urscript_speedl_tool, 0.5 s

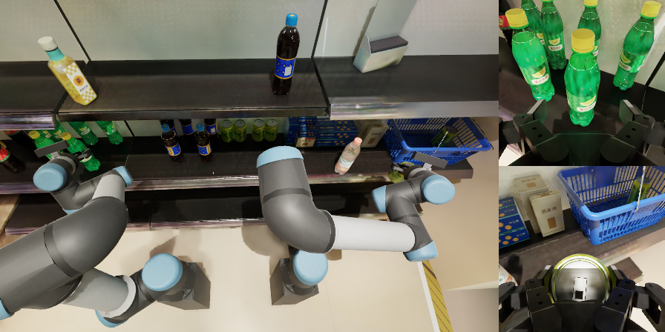R 617 743 505, 33 65 69, 91 -2 -42, 63. L -697 769 573, -39 57 72, 88 -1 48, 85. Camera 960, 1 82 57, 100 -2 0

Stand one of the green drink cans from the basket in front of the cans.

speedl(in_tool([-0.214, -0.174, 0.018, 0.05, -0.21, -0.01]), a=5) # right
rq_move(187) # right
speedl(in_tool([0.000, 0.000, 0.000, 0.00, 0.00, 0.00]), a=5) # left
rq_move(0) # left
